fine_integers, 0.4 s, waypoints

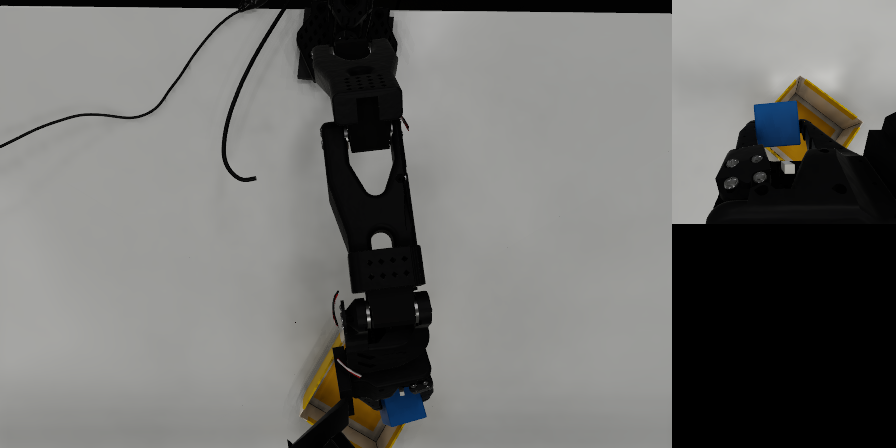R 336 80 105, 62 14 -77, 26 -96 3, 34. Camera 192 4 627, -2 1 -100, -11 99 1
33616,8018,10482,-28781,-3986,-10347,3428

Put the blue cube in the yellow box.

35895,5503,7285,-28781,-3986,-10347,2920
